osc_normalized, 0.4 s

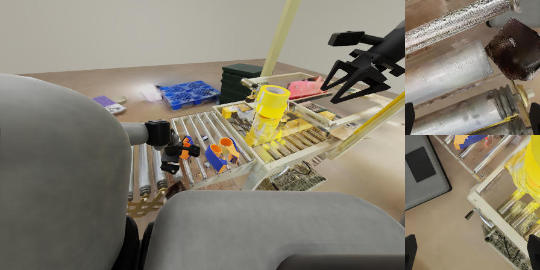R 377 -308 417, 14 31 -94, 91 -40 0, 89. L 338 172 98, -3 -1 -100, -100 1 3, 89. Base. Camera 60 61 544, 72 -2 -69, 0 -100 2

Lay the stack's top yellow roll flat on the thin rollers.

[0.000, 0.000, 0.000, 0.000, 0.000, 0.000, -0.98, 0.000, 0.000, 0.000, 0.000, 0.000, 0.000, -0.98, 0.116, 0.017, 0.018]
